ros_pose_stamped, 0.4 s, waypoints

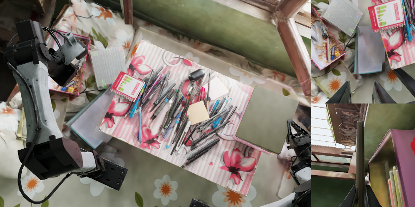R 434 -359 91, 76 64 -12, -4 -14 -99, 9. L 254 400 291, 23 -9 -97, -31 -95 2, 25. Camera 111 49 1126, 18 8 -98, 40 -92 0
right_pose: {position: {x: 0.4341, y: -0.3587, z: 0.0915}, orientation: {x: -0.693, y: 0.287, z: -0.302, w: 0.589}}
right_gripper: {position: 0.0089}
left_pose: {position: {x: 0.2541, y: 0.4003, z: 0.2905}, orientation: {x: 0.980, y: -0.156, z: 0.119, w: 0.028}}
left_gripper: {position: 0.0246}

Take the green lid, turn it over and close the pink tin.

right_pose: {position: {x: 0.4315, y: -0.3558, z: 0.0741}, orientation: {x: -0.693, y: 0.287, z: -0.301, w: 0.589}}
right_gripper: {position: 0.0000}
left_pose: {position: {x: 0.2540, y: 0.4006, z: 0.2904}, orientation: {x: 0.980, y: -0.159, z: 0.116, w: 0.026}}
left_gripper: {position: 0.0258}
